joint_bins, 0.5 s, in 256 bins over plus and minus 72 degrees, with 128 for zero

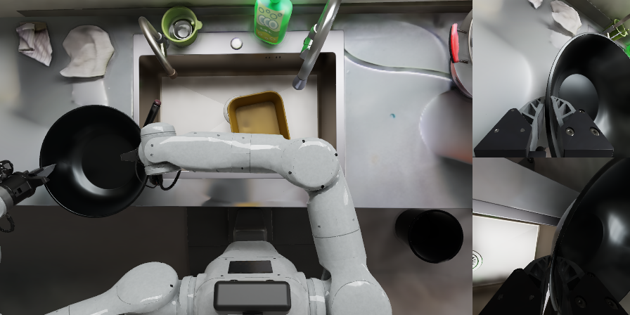R joints -2 -102 -3 -76 -3 -10 62, 305 287 280, -3 38 -92, -12 92 38, 6. L joints 63 29 -21 -85 -101 31 -44, 265 566 276, 44 -29 -85, 12 -92 37, 6. Camera 286 3 1243, 1 4 -100, 0 -100 -4

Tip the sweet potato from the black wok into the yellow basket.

126 121 126 138 127 125 127 0 129 122 129 137 130 126 123 0
